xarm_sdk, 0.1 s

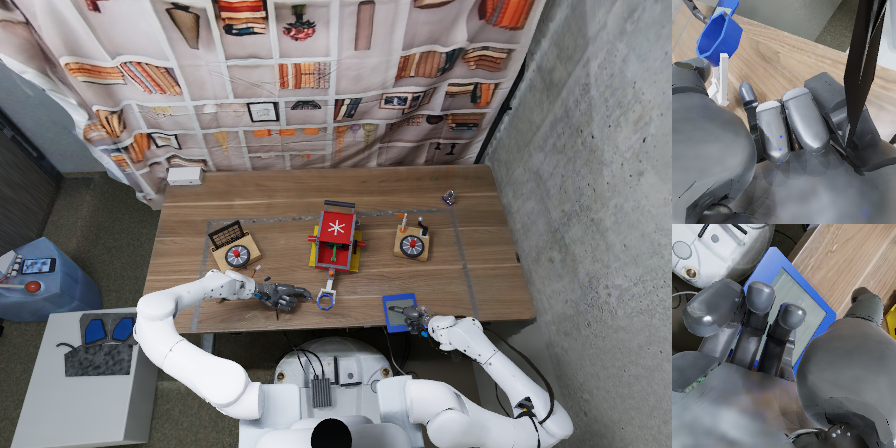R 338 -231 47, 16 80 -57, -16 59 79, 73, tips -61 -117 240, -59 -206 240, -11 -127 173, 11 -126 167, 23 -134 140. L 401 82 77, -44 -90 4, 2 -5 -100, 33, tips -74 143 220, -72 186 221, -32 149 128, -13 151 125, 2 165 111. Camera -94 9 1419, 51 -2 -86, -4 -100 0
right.set_servo_cartesian([337.9, -231.4, 46.9, 125.9, 12.7, 177.9])
right.set_gripper_position(650)
right.move_thumb(-61.3, -117.5, 240.4)
right.move_index(-59.1, -206.4, 239.7)
right.move_middle(-10.8, -127.4, 172.7)
right.move_ring(10.8, -126.4, 166.5)
right.move_little(22.8, -134.0, 139.7)
left.set_servo_cartesian([400.5, 82.5, 76.9, -87.9, 2.5, 153.9])
left.set_gripper_position(298)
left.move_thumb(-73.8, 142.9, 220.2)
left.move_index(-72.4, 186.4, 221.4)
left.move_middle(-32.3, 148.5, 127.5)
left.move_ring(-13.0, 150.6, 125.2)
left.move_little(2.1, 165.5, 111.3)

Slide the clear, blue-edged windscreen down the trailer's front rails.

right.set_servo_cartesian([314.4, -231.8, 43.7, 125.9, 12.3, 177.8])
right.set_gripper_position(674)
right.move_thumb(-61.2, -117.6, 240.4)
right.move_index(-59.0, -206.2, 239.8)
right.move_middle(-10.8, -127.4, 172.5)
left.set_servo_cartesian([400.6, 82.6, 76.9, -87.9, 2.5, 153.9])
left.set_gripper_position(326)
left.move_thumb(-73.8, 143.1, 220.1)
left.move_index(-72.2, 186.0, 221.3)
left.move_middle(-32.3, 148.5, 127.6)
left.move_little(2.0, 165.6, 111.2)
